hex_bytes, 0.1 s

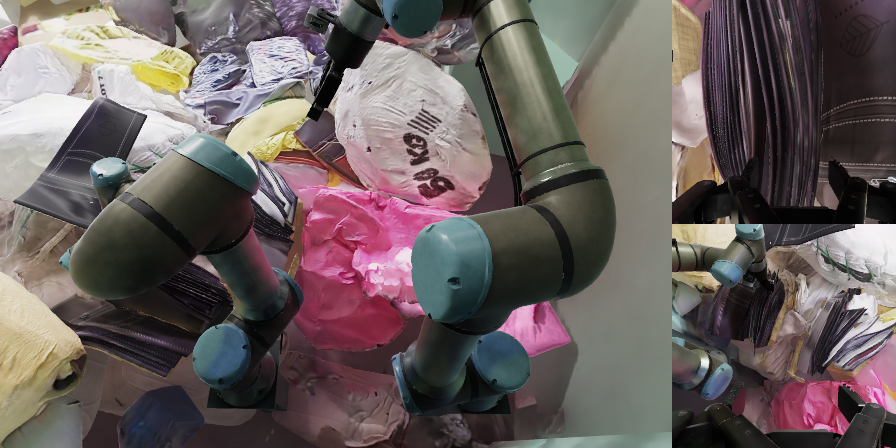R -51 567 603, -48 85 -21, 9 29 95, 87. L -545 954 432, -16 95 -28, -42 -33 -84, 70. Camera 1140, -1 87 50, 100 1 0

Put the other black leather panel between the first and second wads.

80080080080080080000187C7F970A8007F97EC3C4
